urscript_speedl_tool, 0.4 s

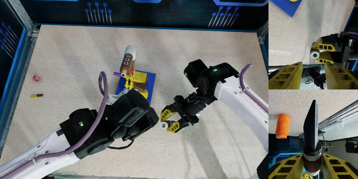R 110 654 184, -66 65 -38, 50 1 -86, 27. L 42 589 175, 55 78 32, 70 -63 34, 35. Camera 826, 1 90 43, 100 -1 0

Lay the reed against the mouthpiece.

speedl(in_tool([-0.001, 0.008, 0.000, 0.10, 0.04, -0.47]), a=5) # right
rq_move(255) # right
speedl(in_tool([0.069, -0.087, -0.079, 0.18, 0.10, 0.44]), a=5) # left
rq_move(161) # left
